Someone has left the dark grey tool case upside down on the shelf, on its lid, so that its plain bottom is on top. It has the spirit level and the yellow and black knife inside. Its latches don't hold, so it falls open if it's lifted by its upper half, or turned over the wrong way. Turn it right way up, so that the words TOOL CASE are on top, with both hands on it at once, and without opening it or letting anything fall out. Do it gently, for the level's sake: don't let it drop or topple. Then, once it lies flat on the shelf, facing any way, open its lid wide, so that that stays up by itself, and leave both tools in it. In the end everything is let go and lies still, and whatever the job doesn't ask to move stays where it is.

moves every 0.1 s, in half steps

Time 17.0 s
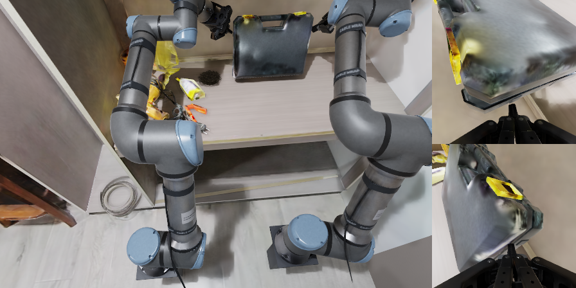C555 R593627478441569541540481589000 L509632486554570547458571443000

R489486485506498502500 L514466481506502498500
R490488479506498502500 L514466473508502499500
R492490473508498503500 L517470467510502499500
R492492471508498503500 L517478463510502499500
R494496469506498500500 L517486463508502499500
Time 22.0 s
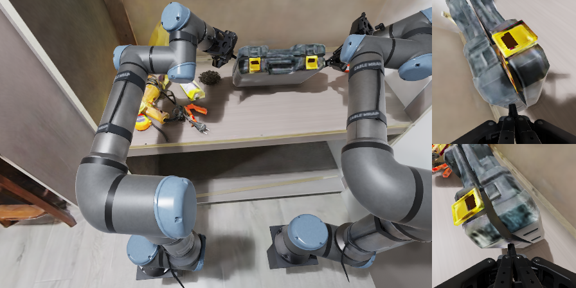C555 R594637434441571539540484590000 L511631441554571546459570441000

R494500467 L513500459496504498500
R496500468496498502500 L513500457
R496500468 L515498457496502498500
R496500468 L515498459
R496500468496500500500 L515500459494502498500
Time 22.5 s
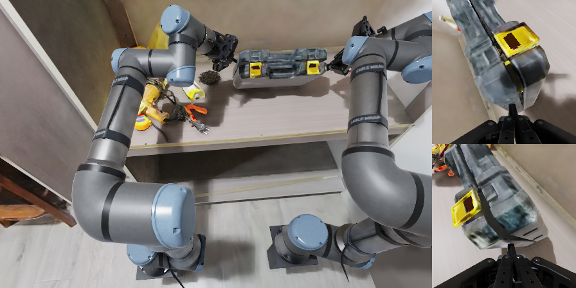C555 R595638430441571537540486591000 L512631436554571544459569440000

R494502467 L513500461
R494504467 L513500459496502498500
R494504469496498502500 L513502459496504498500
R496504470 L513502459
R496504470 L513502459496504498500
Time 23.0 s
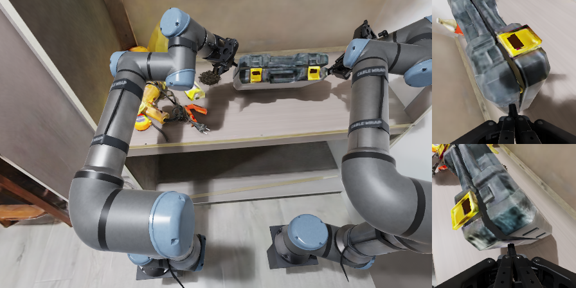C555 R595640425441573535540488591000 L512632431554572543459567438000

R496504470496498502500 L513502459
R494504467 L513500459496502498500
R494506467 L513500459
R494506467496500502500 L513500459496502498500
R496506470 L513502459
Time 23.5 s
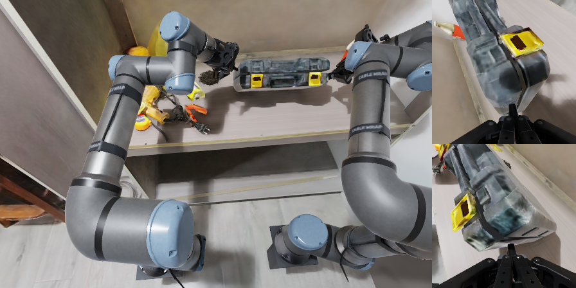C555 R595641421441573534540490591000 L512633426554573541459566437000

R496506470 L513502459496502498500
R496504476 L513500467
R496504478498500502500 L513502467496502498500
R496506478 L510502469
R496508476496498502500 L511504467496504498500
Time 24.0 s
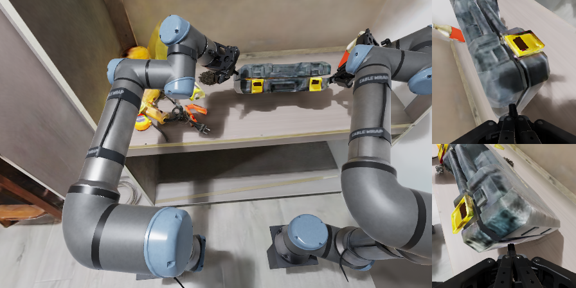C555 R595643417441574533540491591000 L512634422555574540459565436000

R496510474 L511506465
R496512474496498500500 L511508463496504498500
R496514474 L511508463
R496514474496500500500 L511508461496502498500
R496514474 L513508461496502498500
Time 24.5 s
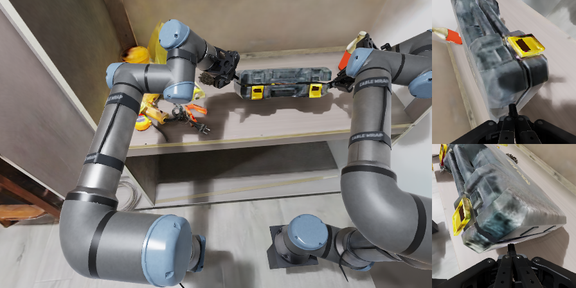C555 R595645413441575531540493592000 L513636417555574538459564435000

R496514474496500502500 L513508461494502498500
R496512476 L513506465
R496514478 L513508465
R498516480496500502500 L513512459494502498500
R498518480 L513514461
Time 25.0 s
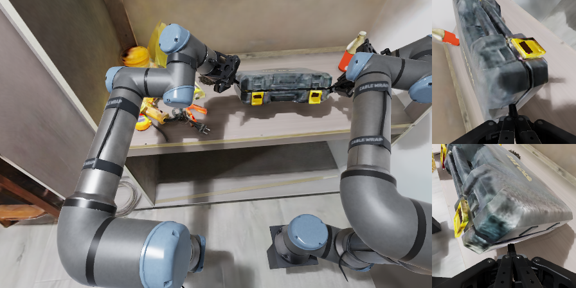C555 R595648410441575530540495592000 L513638413555575536459562433000

R496520480496500502500 L513516463
R496522480496498502500 L513516465496502498500
R496522480 L513516467
R496522480496498502500 L510516469496504498500
R496522480 L510516469
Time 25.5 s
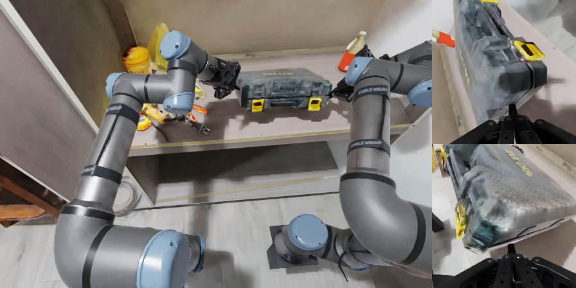C555 R596651407441576528540497592000 L513641409555576535459561431000

R497516484 L510512475
R497518488496500500500 L510514475496504498500
R497520490 L510516479
R497524492 L510518479
R496526494 L510522479
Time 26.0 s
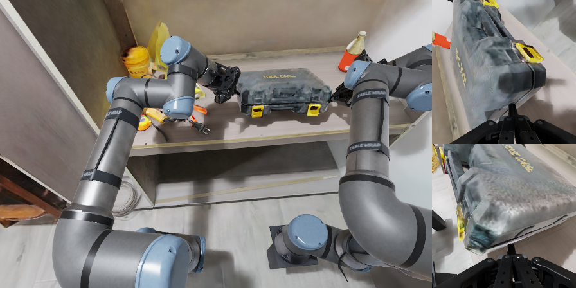C555 R596655405441577526540499592000 L513644406555577533459559431000

R496528494 L510522479
R494528494498500502500 L510524479498502498500
R494530494 L508524479
R494530494 L508524479
R496530494 L508524479
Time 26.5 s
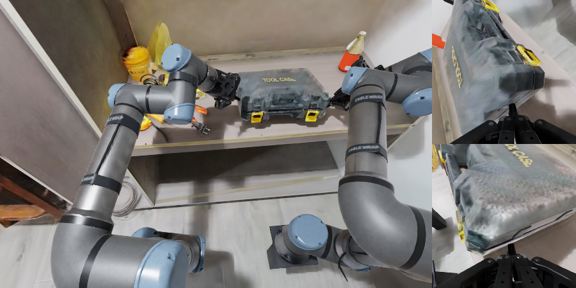C555 R596660404441577526540500592000 L513648404555577532459558430000

R496522496 L509516483
R496522498 L509518487
R496520500 L509518489
R496522500 L507520488
R496520502 L507520490
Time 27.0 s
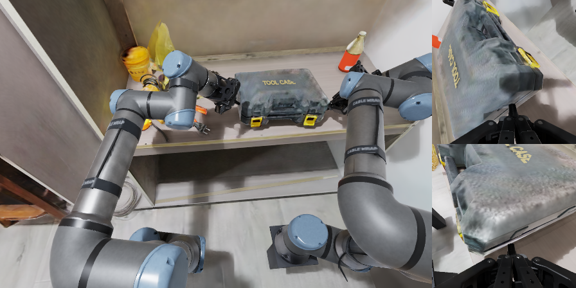C555 R596664404441577526540500592000 L513652402555577532459558430000

R496520502 L507520490
R496518502 L507518490
R496518502 L507516492
R496516502 L507516492
R496514502 L507514492
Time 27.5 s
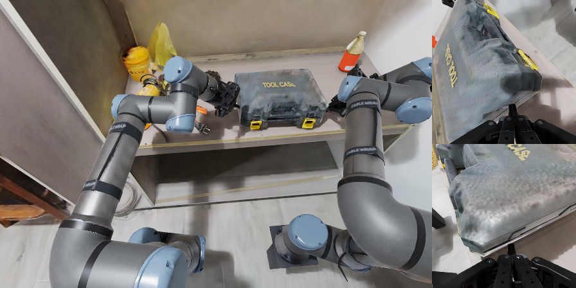C555 R596667404441577526540500592000 L513655401556577532459558430000

R496514502 L507512492
R494512504 L506510494
R494510504 L506508494
R494510504 L506506494
R494508502 L506506494
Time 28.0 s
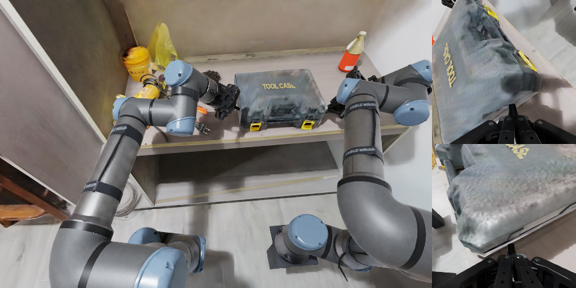C555 R596669404441577526540500592000 L513658401556577532459558430000

R494508502 L506504494
R494506502 L506504494
R494506502 L506504494
R494508502 L506506494
R494508500 L506508494
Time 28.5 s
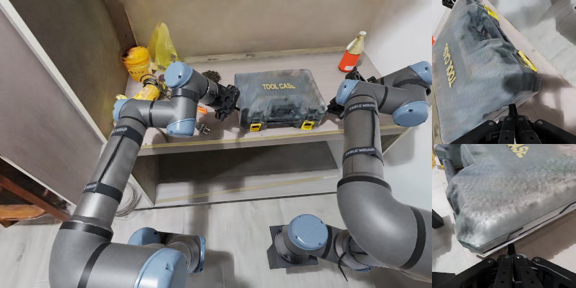C555 R596670404441577526540499592000 L513658401556577532459559430000

R496508500 L507510492
R494510500 L507510492
R496510500 L505510492
R496508500 L507510492
R496506500 L506508494
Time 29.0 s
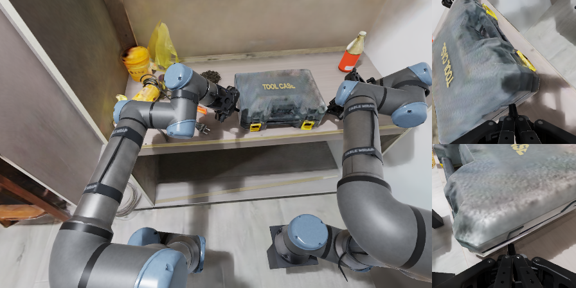C555 R596671404441577526540499592000 L513659401556577532459559430000

R498504500 L504506494
R498504500 L504504494
L506504494
L504502494
L506502494
L504500496
L504500496
R496502500 L504500496
L504500496
R496502500 L506500496
R496500500 L506500496
R496500500 L506500496
R496500500 L506500496
R502500500 L500500496
R508500501 L494500496
R512496503498498500500 L490500497
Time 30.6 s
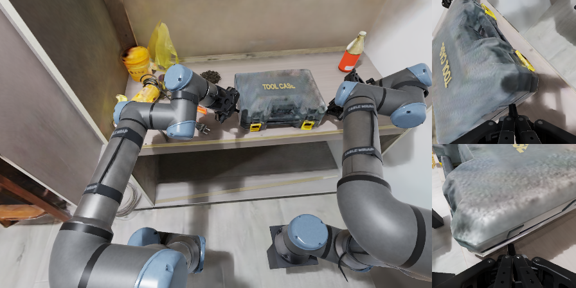C555 R596672405441577526540500592000 L513660400556576532459559430000

R516490503 L486500499
R515474507 L486498505498500500500
R513464509 L489498507
R509450513 L497496510
R505442516498500500500 L501494514
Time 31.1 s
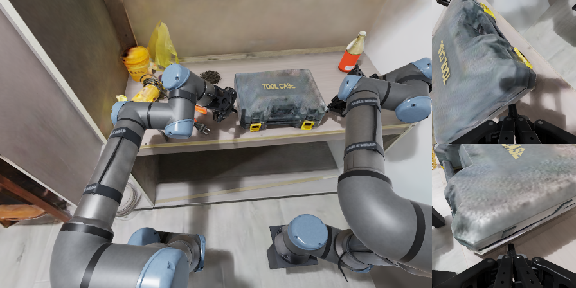C555 R597668406441577525539501592000 L512660401556577531459558430000

R501442516 L505496514
R497446514 L509496515
R493458510 L509496511
R491470507 L512496507
R494482504 L508496505
